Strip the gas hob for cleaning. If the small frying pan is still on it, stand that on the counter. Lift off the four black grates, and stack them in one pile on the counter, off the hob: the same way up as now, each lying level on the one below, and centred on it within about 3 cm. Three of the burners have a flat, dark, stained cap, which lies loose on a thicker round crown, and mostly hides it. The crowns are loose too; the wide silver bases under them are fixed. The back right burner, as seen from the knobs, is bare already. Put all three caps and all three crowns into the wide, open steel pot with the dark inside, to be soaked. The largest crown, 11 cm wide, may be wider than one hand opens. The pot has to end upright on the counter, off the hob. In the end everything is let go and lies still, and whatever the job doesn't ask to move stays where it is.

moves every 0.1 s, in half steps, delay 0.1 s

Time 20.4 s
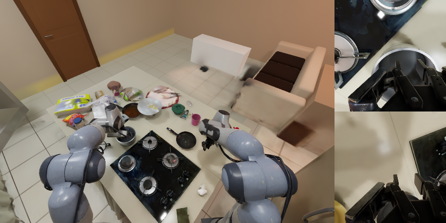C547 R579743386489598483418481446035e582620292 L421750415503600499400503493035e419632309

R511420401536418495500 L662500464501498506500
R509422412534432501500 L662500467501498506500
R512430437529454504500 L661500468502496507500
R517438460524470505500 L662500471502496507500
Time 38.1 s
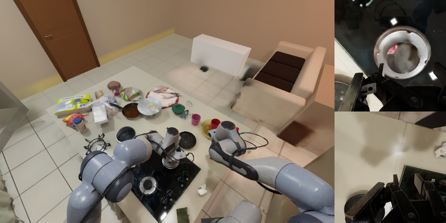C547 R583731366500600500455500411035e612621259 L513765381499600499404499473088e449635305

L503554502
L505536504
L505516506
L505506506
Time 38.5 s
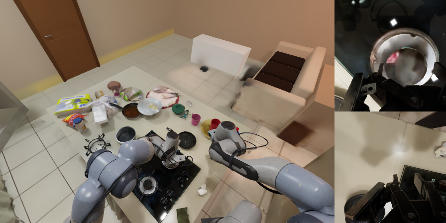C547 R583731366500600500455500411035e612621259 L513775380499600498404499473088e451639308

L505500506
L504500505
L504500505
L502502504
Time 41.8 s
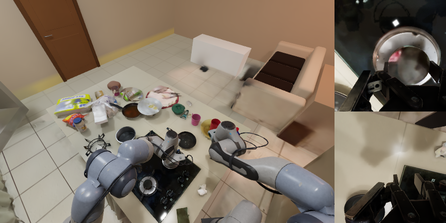C547 R583731366500600500455500411035e612621259 L513772381501600498404501473073e449638308

L375386564505524494490
L343412573503528492490
L332438574503534490490
L332450574503538490490
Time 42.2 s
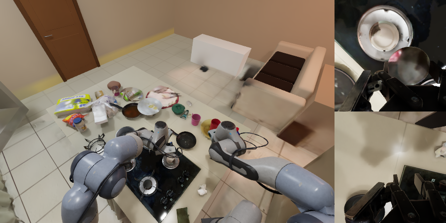C547 R583731366500600500455500411035e612621259 L496759392505600499401505486073e440632305

L342454574501540488490
L348452576501542488490
L354448578501542488490
L357446585500542487490
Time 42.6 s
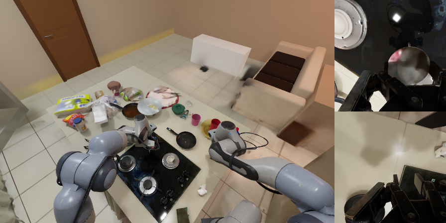C547 R583731366500600500455500411035e612621259 L469757403512599497401512507073e430631307

L359452592498538489490
L359464599498536489490
L365474601497532490490
L369482602497528490490
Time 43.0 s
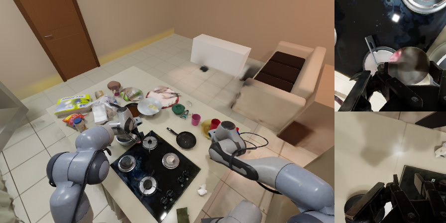C547 R583731366500600500455500411035e612621259 L444752414516598494405517526073e421634311

L389494592498518493490
L405502584498510496490
L434526565
L453542552
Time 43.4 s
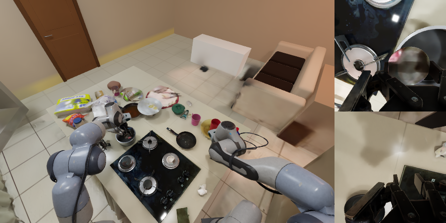C547 R583731366500600500455500411035e612621259 L425754424520598492409522535073e413642319

L475550536
L488550529
L494540525
L495532524
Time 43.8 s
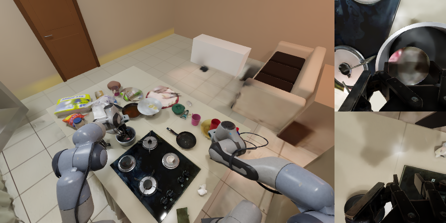C547 R583731366500600500455500411035e612621259 L422765427521597490409524535073e411649325

L494524521504500505490
L494522521504500505490
L494518521504500505490
L496514519504502505490
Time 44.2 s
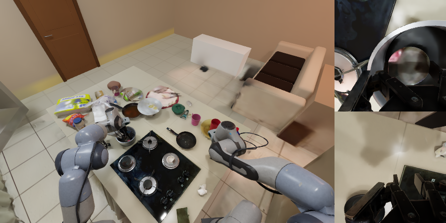C547 R583731366500600500455500411035e612621259 L422773427522597490409524534073e410653327

L496502519502502507490
L496490519502502507490
L494482521502502507490
L494478521502502507490
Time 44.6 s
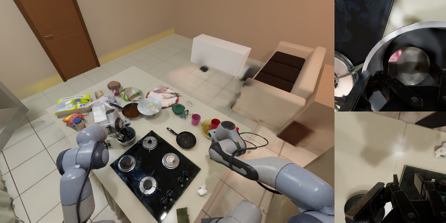C547 R583731366500600500455500411035e612621259 L422776427522597490409524534073e410654328

L494478521502502507490
L495482516501502506490
L497488508499502504514
L496494499498502503508
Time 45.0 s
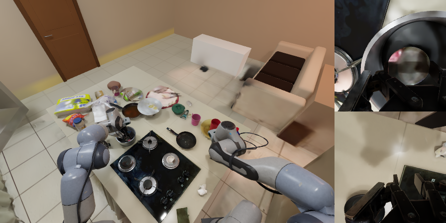C547 R583731366500600500455500411035e612621259 L421774430521598492409522535073e411654329

L495500496498500503508
L494502495
L496504495
L500504497
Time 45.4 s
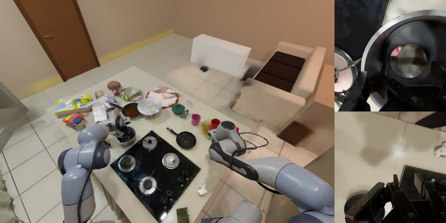C547 R583731366500600500455500411035e612621259 L421773430519598491409521536080e412654329

hold
hold
hold
hold
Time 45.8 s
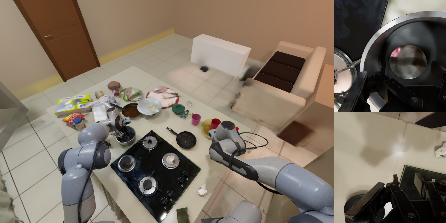C547 R583731366500600500455500411035e612621259 L421774430519598491409521536080e412655329

hold
hold
hold
hold
